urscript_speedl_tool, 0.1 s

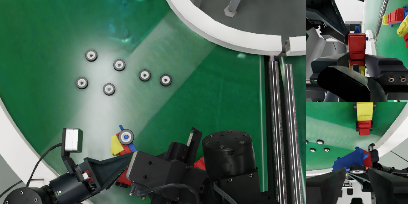R -7 589 24, -66 71 24, -33 1 -95, 37. L -45 616 50, 88 0 48, 0 100 0, 31. Camera 750, 0 97 24, 100 0 0

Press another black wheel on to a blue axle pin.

speedl(in_tool([-0.057, -0.028, -0.055, 0.03, 0.07, 0.13]), a=5) # right
rq_move(141) # right
speedl(in_tool([0.002, -0.012, -0.001, 0.07, 0.02, 0.06]), a=5) # left
rq_move(203) # left
